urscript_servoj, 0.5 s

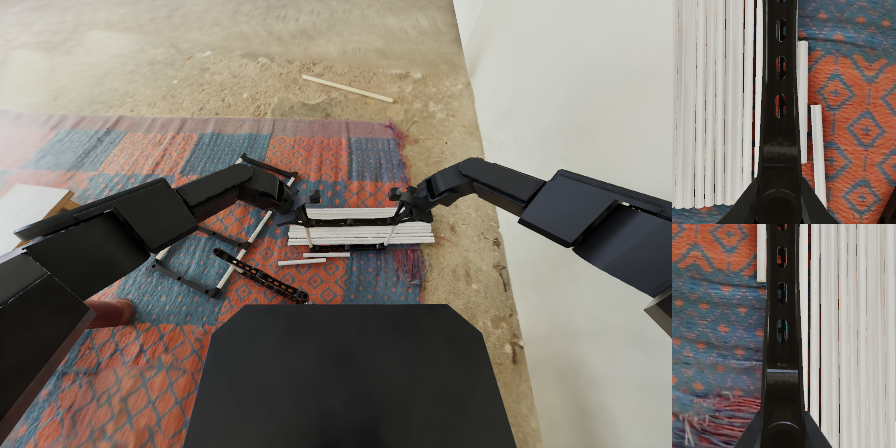R joints -48 34 71 -63 -28 56 25, 551 -165 219, 0 45 -89, 100 1 0, 18. L joints 46 -30 -69 66 33 -50 -35, 545 119 216, 1 -43 -90, -100 -2 0, 18. Torso joints 317. Base. Camera 217 24 771, 49 0 -87, 0 -100 0
servoj([-0.8375, 0.5922, 1.2318, -1.1005, -0.4908, 0.9748, 0.4297]) # right
rq_move(209) # right
servoj([0.7993, -0.5255, -1.2090, 1.1520, 0.5779, -0.8807, -0.6068]) # left
rq_move(208) # left
set_torso([0.317])
set_base([0.000, 0.000, 0.0000])

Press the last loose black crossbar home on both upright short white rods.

servoj([-0.8361, 0.6040, 1.2417, -1.1031, -0.4883, 0.9763, 0.4280]) # right
rq_move(96) # right
servoj([0.7844, -0.5281, -1.2185, 1.1526, 0.5660, -0.8873, -0.6078]) # left
rq_move(96) # left
